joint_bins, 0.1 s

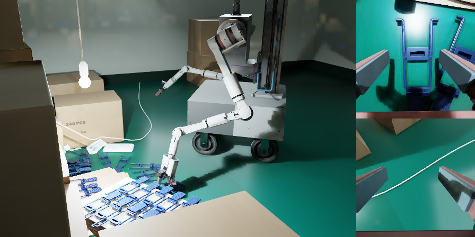R joints 111 -80 -86 -76 16 52 -7, 703 -388 211, 72 2 -69, -1 -100 -4, 78. L joints -59 -69 79 -97 -10 58 -53, 294 717 26, 17 25 -95, 82 -57 0, 78. Torso joints 43. Base. Head 58 49. Camera -193 2133 975, 26 -90 -34, -96 -27 0

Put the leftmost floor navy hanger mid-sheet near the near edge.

128 128 128 128 128 128 128 255 128 128 128 128 128 128 128 255 128 128 128 128 128 128
